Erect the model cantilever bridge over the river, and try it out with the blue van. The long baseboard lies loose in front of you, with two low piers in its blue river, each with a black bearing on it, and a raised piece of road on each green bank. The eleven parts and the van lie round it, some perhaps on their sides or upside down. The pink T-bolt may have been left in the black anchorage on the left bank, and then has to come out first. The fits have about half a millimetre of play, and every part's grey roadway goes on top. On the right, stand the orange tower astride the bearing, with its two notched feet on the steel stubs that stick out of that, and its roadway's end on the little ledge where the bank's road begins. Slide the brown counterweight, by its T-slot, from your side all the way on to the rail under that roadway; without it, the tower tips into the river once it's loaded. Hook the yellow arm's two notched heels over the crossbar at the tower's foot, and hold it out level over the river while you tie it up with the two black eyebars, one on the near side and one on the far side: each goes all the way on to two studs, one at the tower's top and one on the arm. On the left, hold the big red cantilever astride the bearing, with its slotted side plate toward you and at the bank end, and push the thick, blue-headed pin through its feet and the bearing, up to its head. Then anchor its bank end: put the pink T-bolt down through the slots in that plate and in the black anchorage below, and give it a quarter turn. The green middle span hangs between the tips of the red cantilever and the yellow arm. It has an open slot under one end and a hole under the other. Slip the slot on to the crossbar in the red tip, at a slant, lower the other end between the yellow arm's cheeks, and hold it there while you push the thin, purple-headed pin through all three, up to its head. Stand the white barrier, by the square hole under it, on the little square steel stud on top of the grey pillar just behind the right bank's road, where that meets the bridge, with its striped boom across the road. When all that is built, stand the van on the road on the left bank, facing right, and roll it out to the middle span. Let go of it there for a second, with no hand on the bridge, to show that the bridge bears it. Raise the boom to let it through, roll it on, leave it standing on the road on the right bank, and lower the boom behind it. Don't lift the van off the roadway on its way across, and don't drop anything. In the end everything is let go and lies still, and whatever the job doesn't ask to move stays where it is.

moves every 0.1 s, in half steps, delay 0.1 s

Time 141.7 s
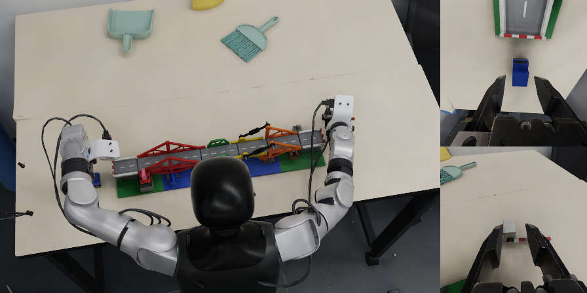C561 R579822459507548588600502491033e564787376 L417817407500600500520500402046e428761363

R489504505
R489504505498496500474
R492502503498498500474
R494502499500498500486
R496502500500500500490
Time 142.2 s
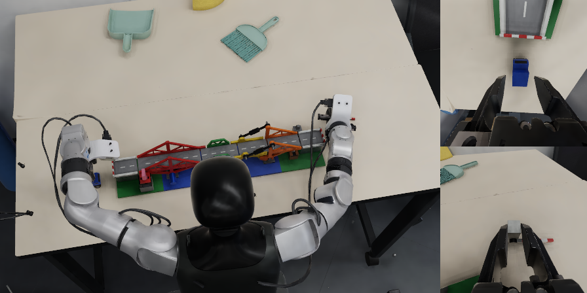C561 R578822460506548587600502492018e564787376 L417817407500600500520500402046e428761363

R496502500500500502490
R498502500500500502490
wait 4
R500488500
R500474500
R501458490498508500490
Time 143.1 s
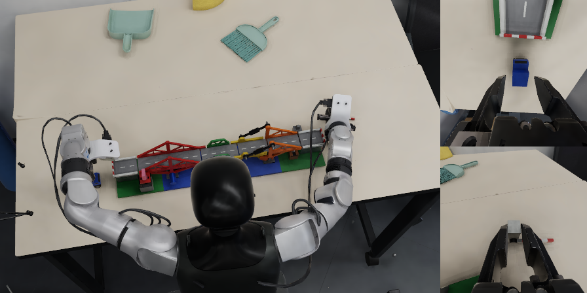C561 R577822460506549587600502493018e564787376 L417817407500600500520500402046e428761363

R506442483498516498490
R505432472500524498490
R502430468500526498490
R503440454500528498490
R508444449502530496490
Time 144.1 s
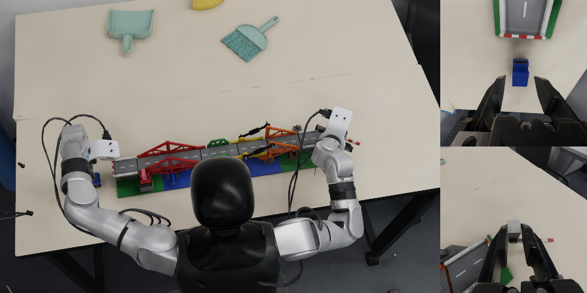C561 R579813436539555574590495456018e570795360 L417817407500600500520500402046e428761363

R523504374513552493490
R525508390515554492490
R533506411516552488490
R529502441514544487490
R525504455509534489490e460524477
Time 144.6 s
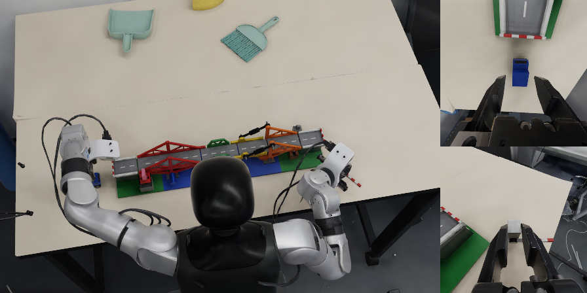C561 R582818413564551557568496427018e563805344 L417817407500600500520500402046e428761363

R517496476507520493490e473516489
R514494486503510494490
R513488493501504492490
R509492495501502494490
R509492495501502494490
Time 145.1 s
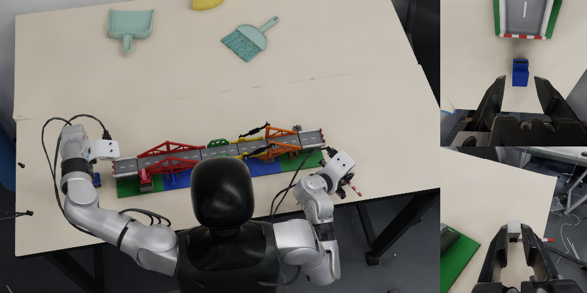C561 R584819409571548551560497420018e559808342 L417817407500600500520500402046e428761363

R509492495
R506492497
R504494496
R504496498
hold
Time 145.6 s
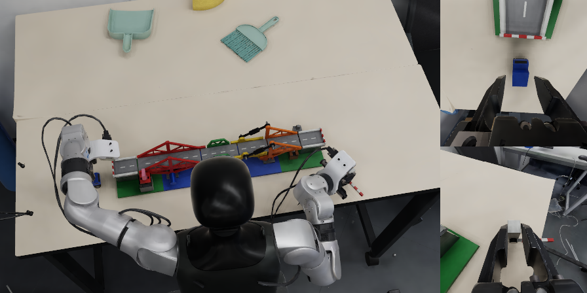C561 R585818409572546551560496420018e559808342 L417817407500600500520500402046e428761363

hold
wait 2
R500514498504500502490
R498526498505500505490
R496528500505500505490
R494522503
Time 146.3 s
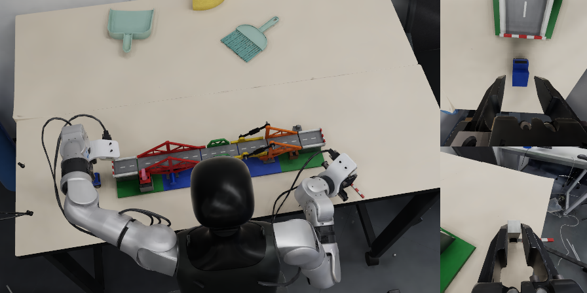C561 R586820408573546551559498419018e558808340 L417817407500600500520500402046e428761363

R496512504
R496508502
R494506499
R494506501
R494506501
R494504501
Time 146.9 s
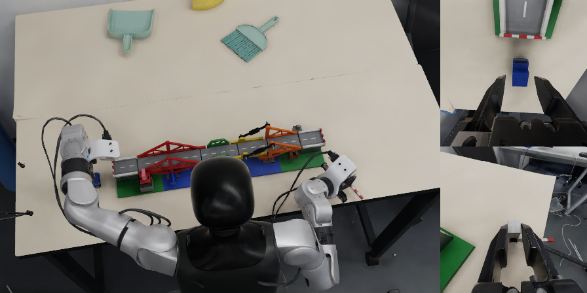C561 R585821408572545552559499419018e558808339 L417817407500600500520500402046e428761363

R496504502
R498502500500498500514
R498502500500498500514
R500502500498500500511
hold
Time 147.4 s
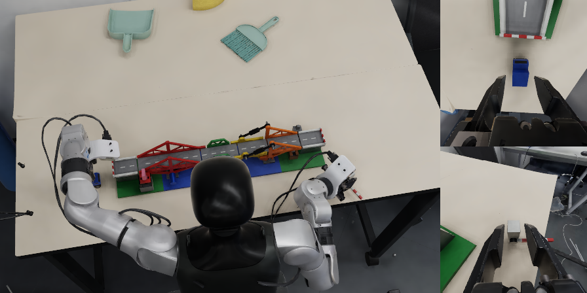C561 R585822409572546553559499420030e557808339 L417817407500600500520500402046e428761363

hold
hold
hold
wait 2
R485492490
R472484481
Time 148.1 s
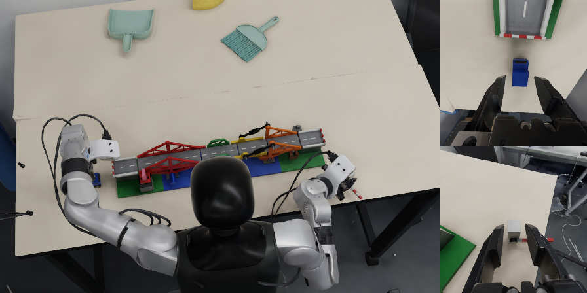C561 R585822408572546552559498419031e557809339 L417817407500600500520500402046e428761363

R455474473
R449472468e466512482
R465480476502488502505e479506475
R488488484500480500505
R509490489500468496500
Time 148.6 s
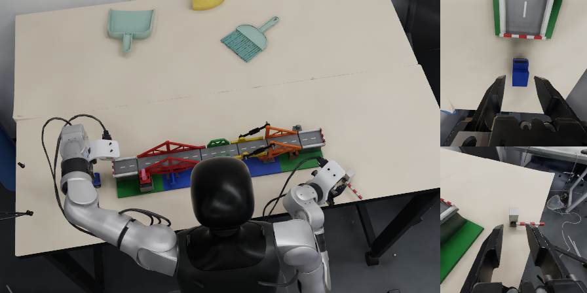C561 R578818403570547554561498421034e554809335 L417817407500600500520500402046e428761363

R507494493502458502500
R507494493502454502500
R506492497504454504500
R506490499504454504500
R508490499504456504500
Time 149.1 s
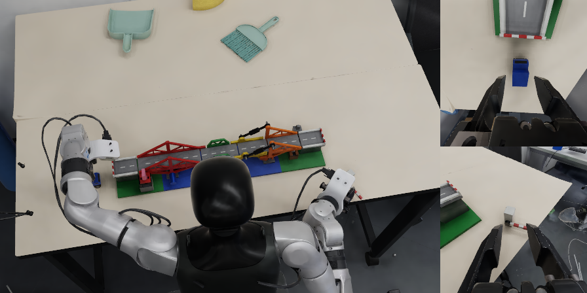C561 R580818400550548572583496444036e562800322 L417817407500600500520500402046e428761363

R512492497504458502500
R514492498504458502500
R516492500502458500500
R520490500502460498500
R520492498502460498500
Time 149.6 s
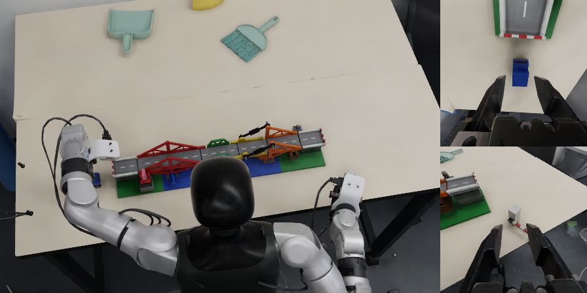C561 R580818399521550584597500476036e568790315 L417817407500600500520500402046e428761363

R523492497502458498500
R524492499500456496500
R524492499500456496500
R526494499500456496500
R526494499500456496500
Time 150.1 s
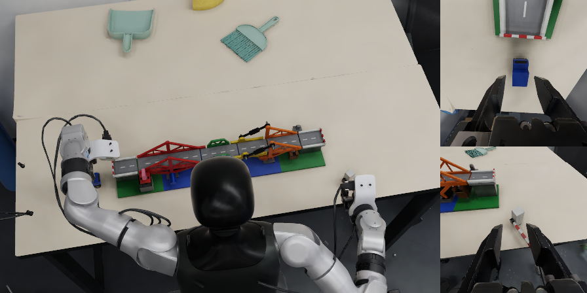C561 R582818399490550586599501511036e574784317 L417817407500600500520500402046e428761363

R526492501500454496500
R526494501500454498500
R526498501500456498500
R526500501498458498500
R522502499496466498500
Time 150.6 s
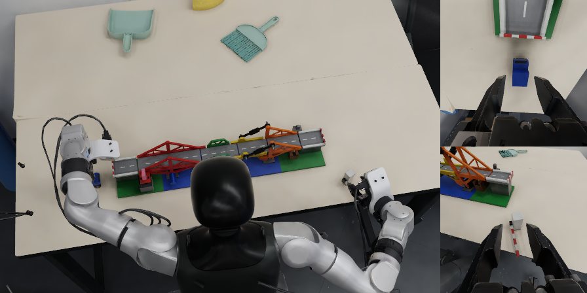C561 R584817401459549577589501546036e579783327 L417817407500600500520500402046e428761363

R521504496496472498500
R515504494496486498500
R513502493498496496500
R509498493
R508494499
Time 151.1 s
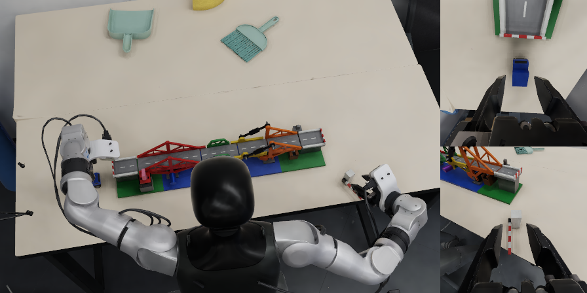C561 R586818401448550569580502559036e581783336 L417817407500600500520500402046e428761363

R506492501
R508492501
R506494501
R504494502
R504496500
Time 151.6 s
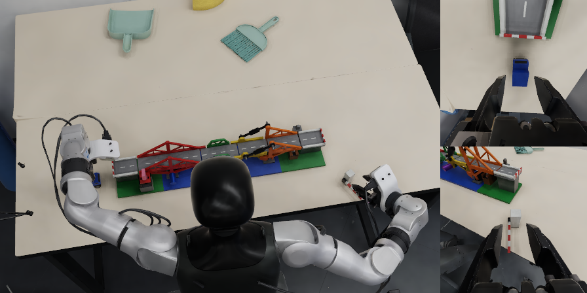C561 R587817401448551569580501559036e581783336 L417817407500600500520500402046e428761363

hold
hold
hold
hold
R494508513
R489516525502500502500
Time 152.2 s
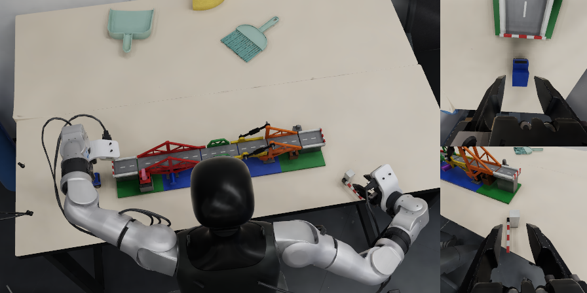C561 R587817401449550570581500559036e581783336 L417817407500600500520500402046e428761363

R487520523
R488524513
R487524511
R486520513
R489520511
